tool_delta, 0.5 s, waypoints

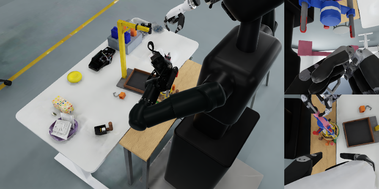R 158 753 1017, -16 90 -41, -82 11 56, 33, tips -15 117 192, -16 176 201, -26 128 150, -48 134 143, -69 139 137. L 140 836 888, 76 51 41, -47 -2 88, 19, tips 57 135 191, 60 177 200, 60 135 146, 80 139 136, 101 145 128. Camera 1143, 0 78 62, 100 0 0

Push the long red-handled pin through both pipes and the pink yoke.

R473510540505493479503t500500500i500499500 L500500500500500500481t500500500i500500500
